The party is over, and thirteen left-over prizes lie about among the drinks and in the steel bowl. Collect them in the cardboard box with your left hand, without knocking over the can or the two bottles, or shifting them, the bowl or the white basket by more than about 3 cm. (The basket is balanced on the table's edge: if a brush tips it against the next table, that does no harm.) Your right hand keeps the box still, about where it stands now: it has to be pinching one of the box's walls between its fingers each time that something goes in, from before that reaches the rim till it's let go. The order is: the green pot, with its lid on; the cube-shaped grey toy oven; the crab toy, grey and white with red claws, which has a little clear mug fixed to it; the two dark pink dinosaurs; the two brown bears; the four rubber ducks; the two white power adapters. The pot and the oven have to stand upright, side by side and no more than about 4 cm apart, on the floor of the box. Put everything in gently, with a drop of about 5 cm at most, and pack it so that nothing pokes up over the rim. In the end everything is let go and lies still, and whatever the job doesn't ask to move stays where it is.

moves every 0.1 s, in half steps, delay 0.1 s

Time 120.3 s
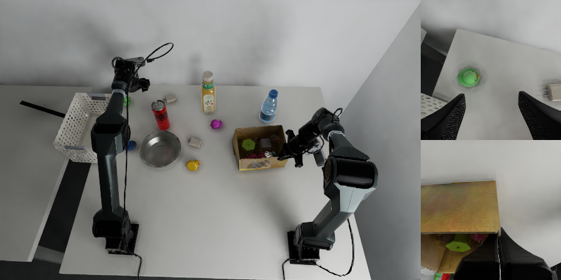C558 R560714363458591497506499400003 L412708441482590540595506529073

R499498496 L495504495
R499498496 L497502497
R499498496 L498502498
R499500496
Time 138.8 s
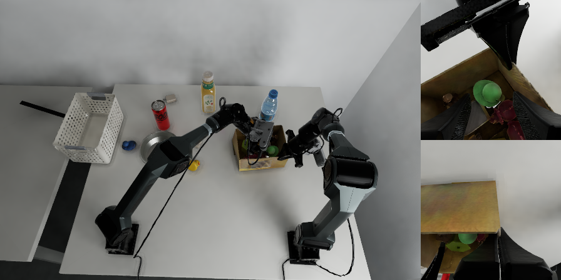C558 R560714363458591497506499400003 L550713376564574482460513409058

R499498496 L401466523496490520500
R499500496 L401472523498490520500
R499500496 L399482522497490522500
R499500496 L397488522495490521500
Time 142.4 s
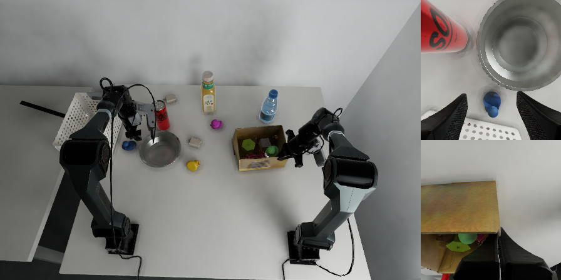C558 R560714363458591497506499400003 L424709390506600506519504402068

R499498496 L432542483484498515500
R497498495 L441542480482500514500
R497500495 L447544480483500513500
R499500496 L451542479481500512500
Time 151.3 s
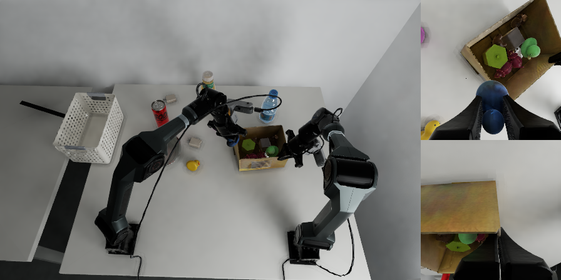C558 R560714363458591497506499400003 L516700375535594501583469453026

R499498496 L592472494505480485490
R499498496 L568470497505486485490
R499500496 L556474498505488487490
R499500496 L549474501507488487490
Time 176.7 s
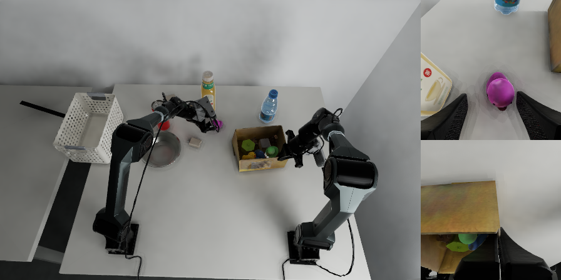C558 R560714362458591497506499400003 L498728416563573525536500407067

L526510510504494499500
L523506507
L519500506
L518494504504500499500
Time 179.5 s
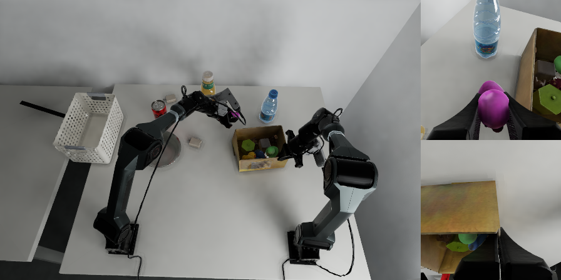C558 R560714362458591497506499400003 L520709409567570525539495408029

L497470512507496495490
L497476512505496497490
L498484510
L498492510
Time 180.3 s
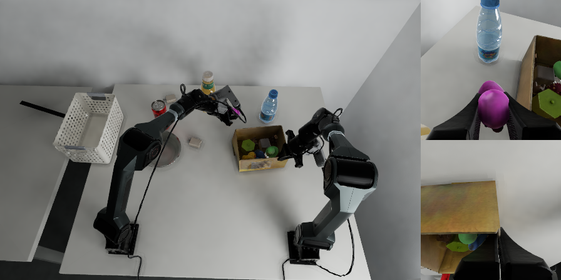C558 R560714362458591497506499400003 L520706410568568527540496408029

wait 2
L516500493502500498490
L532498485
L556496472503502497490
L573496457
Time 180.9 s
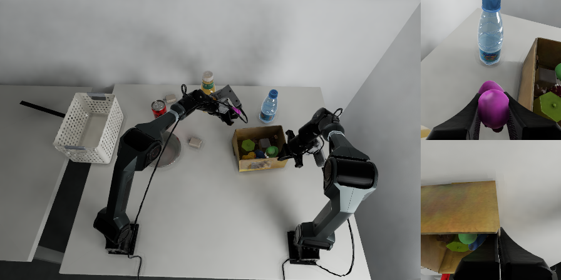C558 R560714362458591497506499400003 L522705410568567529541498409029

L583498451501504496490
L583502449
L581510451501504496490
L579512452
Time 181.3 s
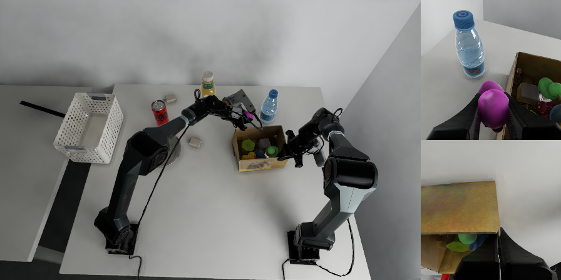C558 R560714362458591497506499400003 L535703402571565528539497408029

L575514458503502497490
L571516459503500497490
L566522464501498494490
L560526469501498494490
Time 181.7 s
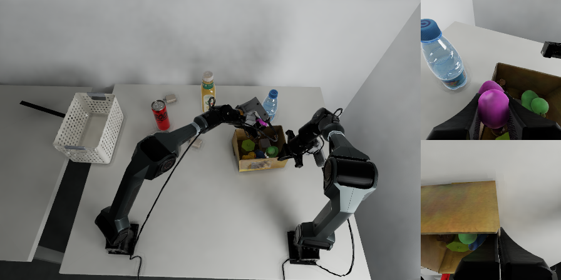C558 R560714362458591497506499400003 L546704394572563527538497407029

L554532479501498494490
L548536486501498494490
L543536493
L537536498501498496490
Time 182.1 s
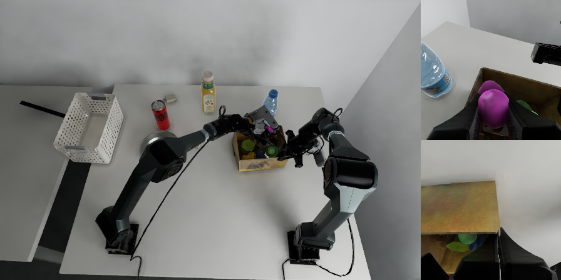C558 R560714362458591497506499400003 L555709390574562527538495408029

L533532501
L528528504
L521522505
L518516504
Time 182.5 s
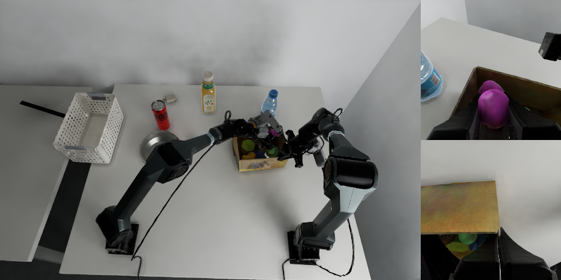C558 R560714362458591497506499400003 L558714390574561527538494408029

L514510503
L510504500
L508500500505500497519
L508498500505500497519
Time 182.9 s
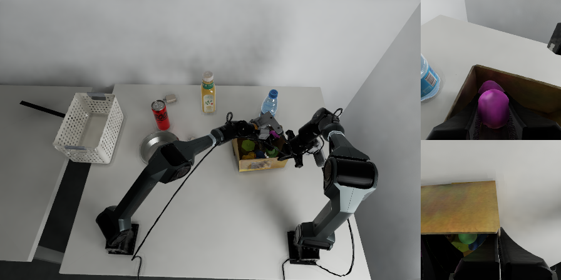C558 R560714362458591497506499400003 L560717391574561527539494408029

L506498499504500499515
hold
hold
hold
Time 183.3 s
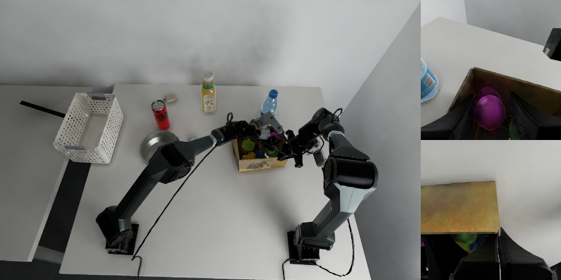C558 R560714362458591497506499400003 L561717390575560527539493408047

hold
L495504495501504504500
L491502488499508506500
L475500476499514512500
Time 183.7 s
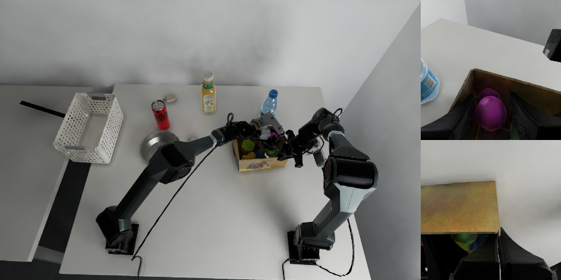C558 R560714362458591497506499400003 L561717390575560528538495408047

L462496469498520518500
L444478467497526522500
L430464472499528522500
L416458481499526520500
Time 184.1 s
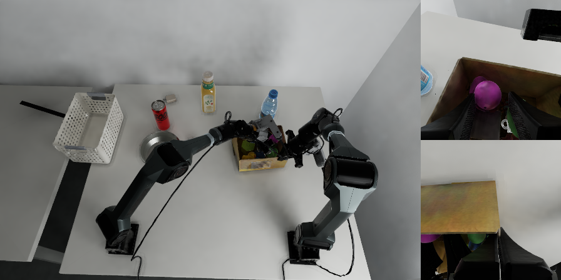C558 R560714362458591497506499400003 L556716385572567519529497404047

L411458486500524518500
L408466489498524518500
L406476491498524520500
L405486493496524520500
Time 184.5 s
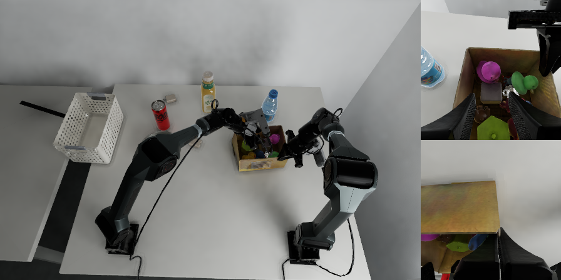C558 R560714362458591497506499400003 L543708385568573512516501401047

L403492492496522520500
L403500492496522520515
L403506492496522520515
L403512492494522519508
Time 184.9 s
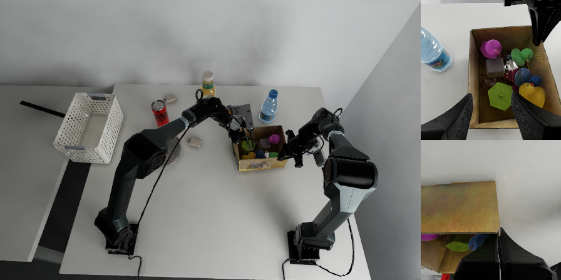C558 R560714362458591497506499400003 L528705387562578507505505400057

L403518492494522519500
L404524490494522519500
L404530490494522519500
L406536489492522519500
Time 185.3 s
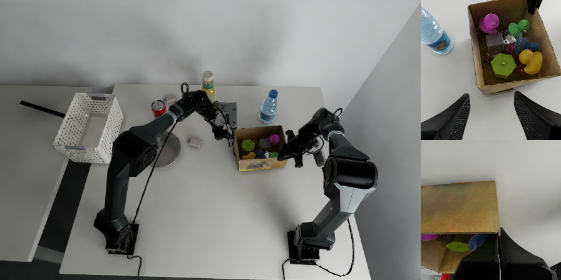C558 R560714362458591497506499400003 L515705389556583505496508400061

L407538487492522519500
L407540487492522519500
L407542487492522519500
L409542487490520516500
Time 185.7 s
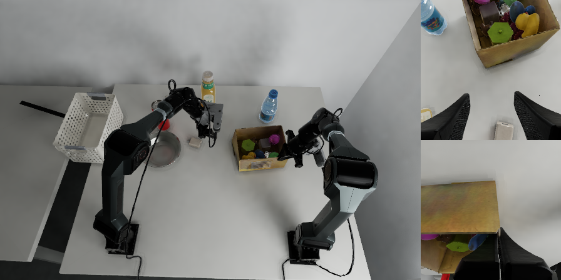C558 R560714362458591497506499400003 L499708392548588503484511402061

L413540486490518516500
L435534481487514511500
L446532477487514511500
L452532475486512509500
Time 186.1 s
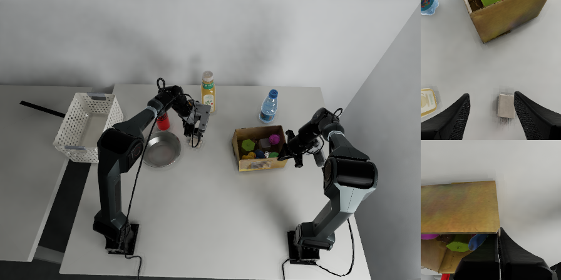C558 R560714362458591497506499400003 L487711396542591503477514404061

L454532475486510509500
L459530474484510509500
L465528472484508509500
L470528471482508506500
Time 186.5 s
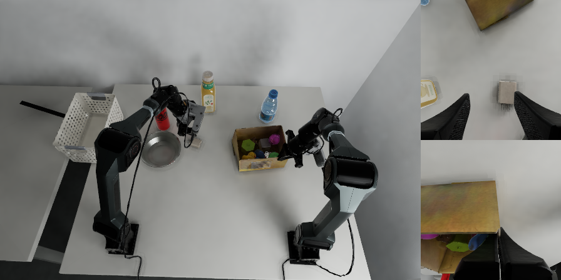C558 R560714362458591497506499400003 L482712397539592504473515405061

L474528470482506506500
L474528470483506504500
L475528468483506504500
L475528468483506504500
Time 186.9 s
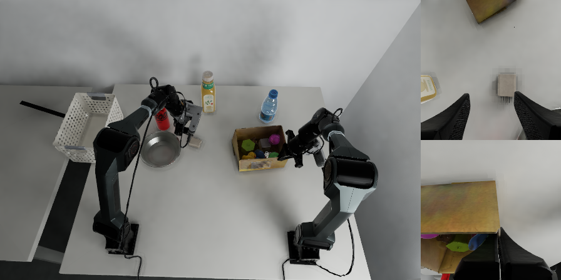C558 R560714362458591497506499400003 L479713398537593504470516406061

L480524469481504504500
L487522468481504504500
L491522467481502502500
L493522468481502502500
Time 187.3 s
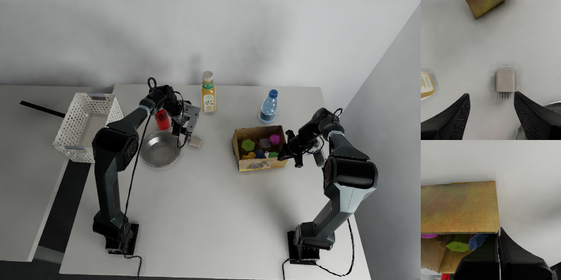C558 R560714362458591497506499400003 L476714398536593504469516406061

L493520468481502502500
L493522468481502502500
L493520470483502502500
L497518479487502501500
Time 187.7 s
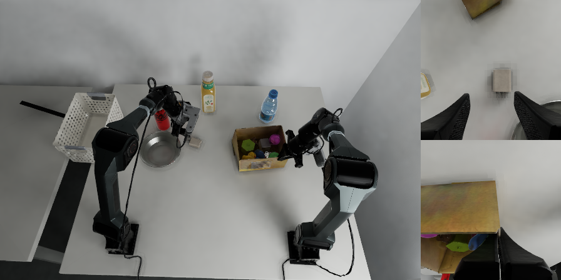C558 R560714362458591497506499400003 L476714396536593501468514406061

L499514485492500500500
L500510492
L501506496
hold
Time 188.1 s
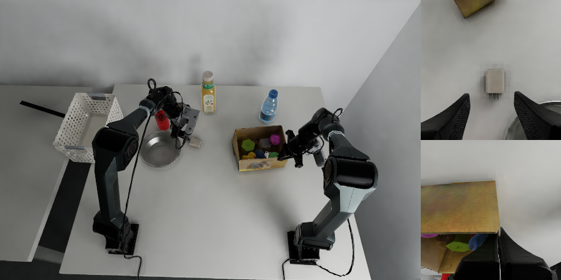C558 R560714362458591497506499400003 L475716394535594497468509406061

hold
hold
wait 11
L507514504
L517530508500502502500
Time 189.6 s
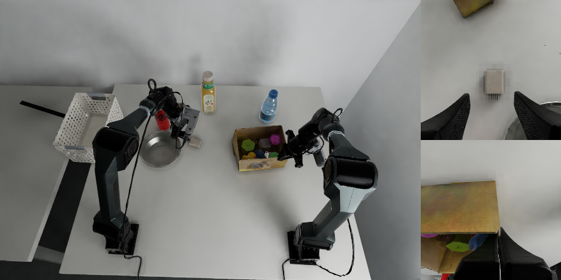C558 R560714362458591497506499400003 L475716393535593496468508406061

L521544507
L525550508499502504500
L526546504499504504500
L525544499497504503500
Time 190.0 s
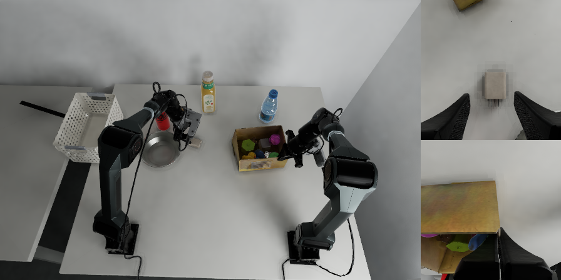C558 R560714362458591497506499400003 L477723394534594493467505406061

L519536498499504504500
L516530502499504504500
L514524503
L512520503
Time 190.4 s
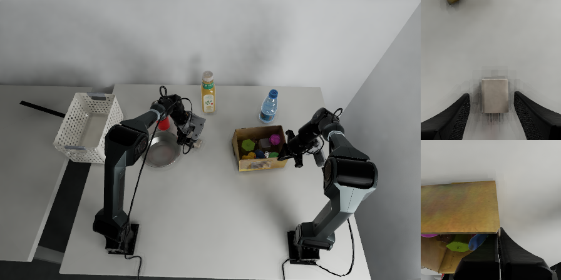C558 R560714362458591497506499400003 L479730393532594490466501406061

L510512502
L508506502502504502500
L506502499502504502460
L506500499502502502460
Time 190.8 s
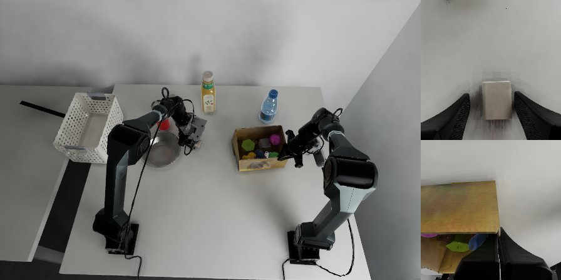C558 R560714362458591497506499400003 L480732393532594489466501406061

L505498497502502502460
L504498499502502502469
L502498498502502500469
L502498500502502500469
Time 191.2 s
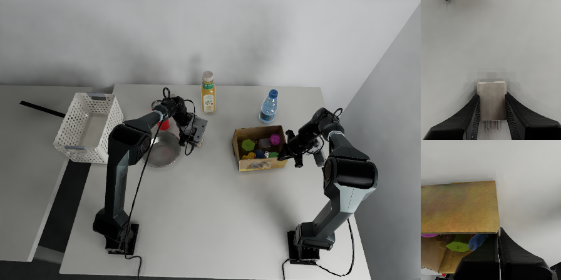C558 R560714362458591497506499400003 L480733393531594489465501406033

L503492497500498500490
L503484495498496500490
L512466491497492497490
L522450484495488497490
L538432488499486494490
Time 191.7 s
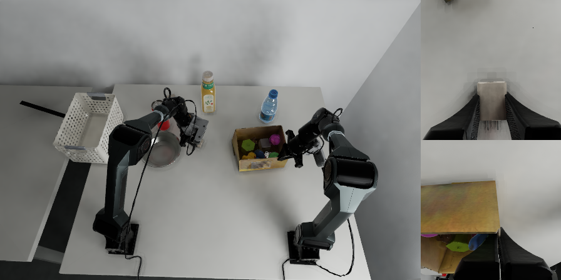C558 R560714362458591497506499400003 L481732392531594488467499406033

L553422492502484492490
L563422494504484493490
L567422495504482491490
L569424495504482491490
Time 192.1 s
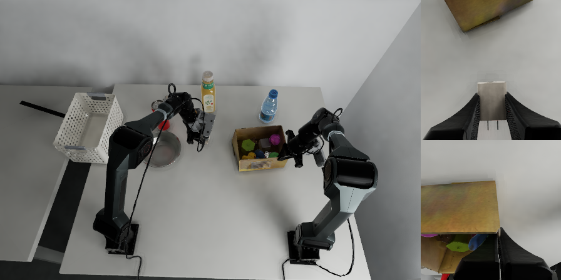C558 R560714362458591497506499400003 L489722391534594491475500403033

L568426497506484491490
L568426497506484491490
L571428496507484489490
L573430496509482490490
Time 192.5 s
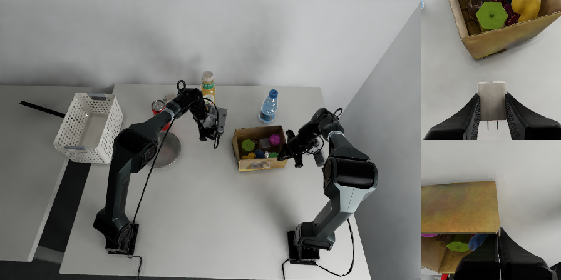C558 R560714362458591497506499400003 L501713390537593495483502401033

L577434497509482488490
L566446500509484490490
L552458504507488489490
L539472507506490493490
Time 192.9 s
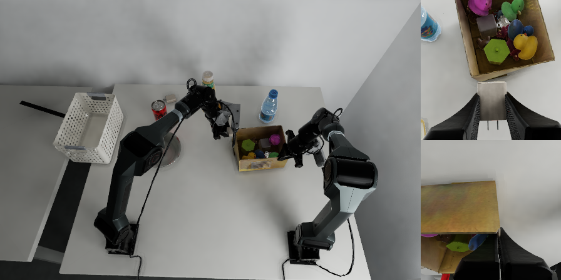C558 R560714362458591497506499400003 L512704387540592501491505401033

L531476509506492493490
L526478510506492493490
L523478509508494494490
L520478511508494494490
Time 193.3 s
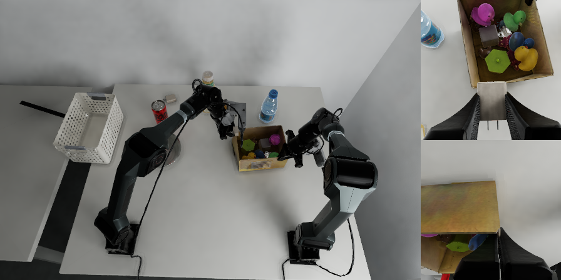C558 R560714362458591497506499400003 L517703387541591502494505400033

L522478511508494492490
L524478512508494492490
L524478512508494492490
L520478513508496492490
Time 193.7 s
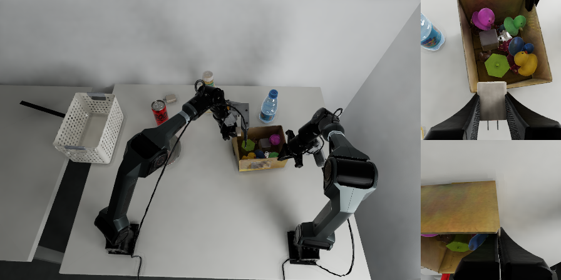C558 R560714362458591497506499400003 L519703386541591502495505400033

L515478516508496492490
L511480517508496492490
L509480516508496494490
L509480516508498494490
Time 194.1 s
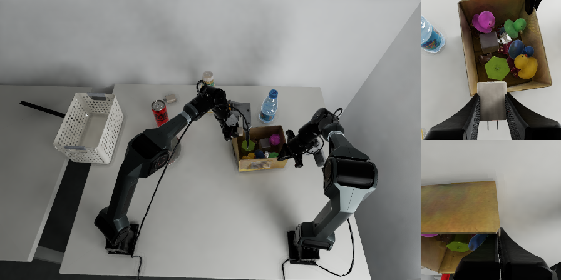C558 R560714362458591497506499400003 L520702386541591503496505400033

L509480516508498494490
L508484512508498494490
L504488509505498495490
L503492507
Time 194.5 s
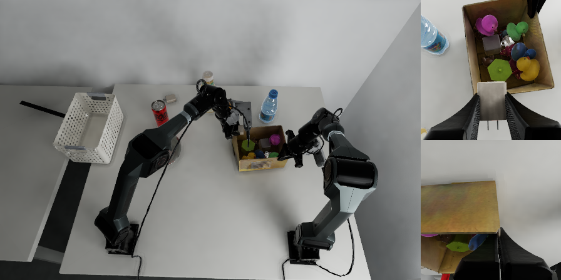C558 R560714362458591497506499400003 L521701387543590505497507400033

L499494504
L500494502
L498496500
L498496502
L498496502
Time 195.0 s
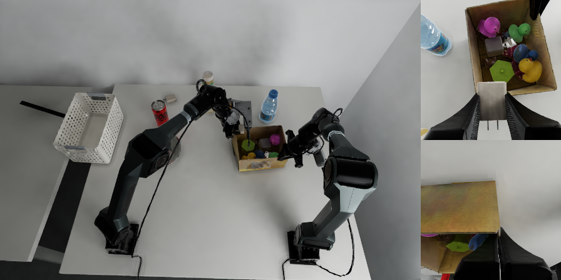C558 R560714362458591497506499400003 L521701388543590506497508400033

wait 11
L519506496502500498490
L536512496505500497490
L559518493508502494490
L579526487510504492490
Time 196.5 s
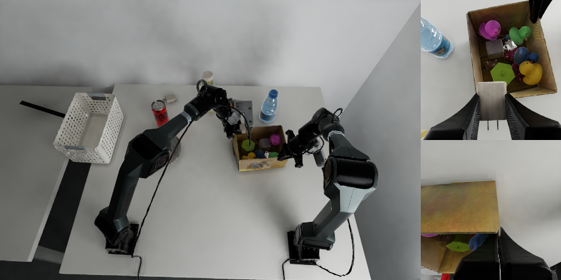C558 R560714362458591497506499400003 L524700388545589507497510401033

L586532483510504494490
L586534483510504494490
L579530485510502494490
L573528488510502492490
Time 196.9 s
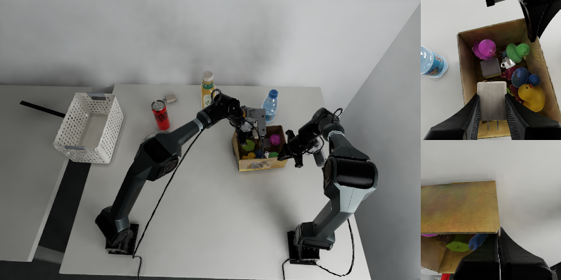C558 R560714362458591497506499400003 L536705384548587509495514401032

L566524488510502494490
L564522490510502494490
L557518492510502494490
L553516493510502492490
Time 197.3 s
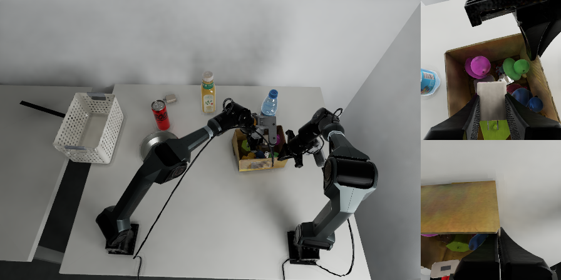C558 R560714362458591497506499400003 L546709381551585511493516402032

L542518497510502494490
L535520500509502496490
L522518501509502498490
L514516501509502498490
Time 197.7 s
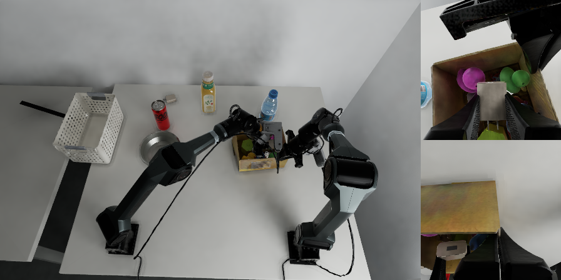C558 R560714362458591497506499400003 L551714379552584511492518402032

L510510502507502497490
L508508502506502499490
L508500502506502499514
L510498502507502497512
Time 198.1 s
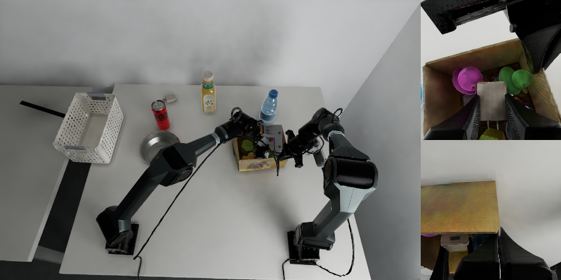C558 R560714362458591497506499400003 L552716379552585511491519402032

L510498502507502497510
L508498502
L506498501
L506498501
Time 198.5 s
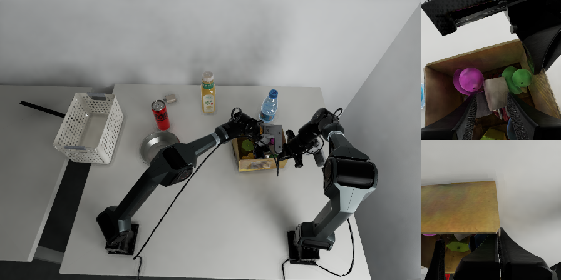C558 R560714362458591497506499400003 L552716379553584512491519402043

L499488504502494500500
L490482506502486502500
L473472510497476503500
L458462515495468505500
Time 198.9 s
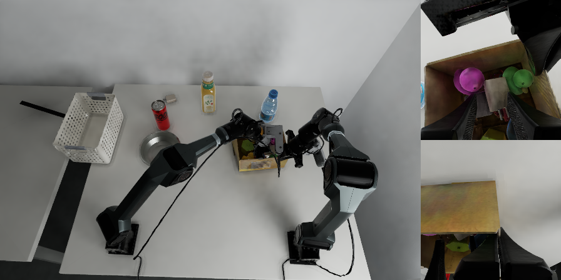C558 R560714362458591497506499400003 L552716379551585514494520402043

L441458526493464505500
L427460535490462506500
L418468543490462506500
L410472553492460508500
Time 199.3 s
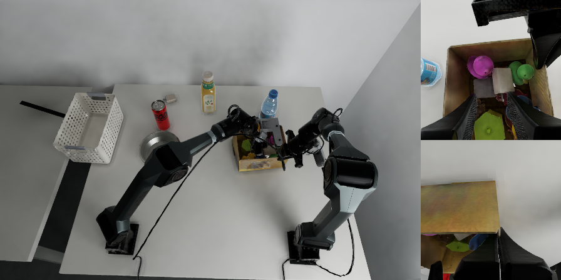C558 R560714362458591497506499400003 L545709381547586520511516402043

L407478557494460507500
L410480555494462507500
L410482555495464505500
L410484555495464505500
